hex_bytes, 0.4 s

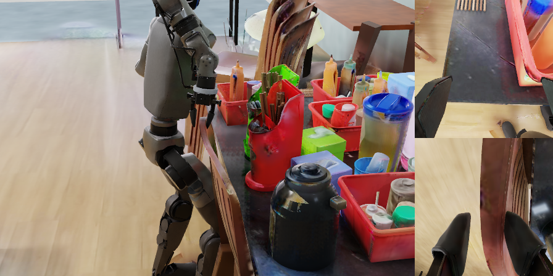R -18 557 1249, -13 98 -15, 99 11 -13, 29. L -6 612 1918, 79 61 7, 12 -5 -99, 82. Camera 756, 0 43 90, 100 0 0

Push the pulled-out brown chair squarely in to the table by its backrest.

81981980B7F08217EB5AE800800800800800800000
